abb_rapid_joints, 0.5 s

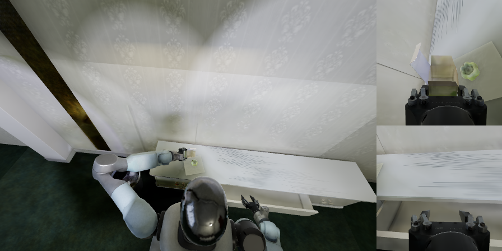R joints -116 68 62 123 33 -24 -19, 289 -377 362, 77 13 -62, 9 -99 -10, 66. L joints -31 -37 85 -106 -35 21 5, 547 83 428, 54 -47 -70, -81 -8 -58, 57. Camera -76 48 1556, 63 4 -77, 10 -99 3
T_ROB_R: MoveAbsJ [-116.0,67.6,61.7,123.4,32.8,-23.5,-18.7], vmax, fine, tool0;
T_ROB_R: g_MoveTo 65.6;
T_ROB_L: MoveAbsJ [-30.6,-36.9,85.4,-106.4,-34.6,21.2,5.0], vmax, fine, tool0;
T_ROB_L: g_MoveTo 57.1;

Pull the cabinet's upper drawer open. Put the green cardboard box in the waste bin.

T_ROB_R: MoveAbsJ [-109.0,63.0,55.2,125.9,37.5,-28.8,-14.0], vmax, fine, tool0;
T_ROB_R: g_MoveTo 75.6;
T_ROB_L: MoveAbsJ [-36.8,-34.0,89.7,-104.2,-24.4,14.6,14.3], vmax, fine, tool0;
T_ROB_L: g_MoveTo 51.9;
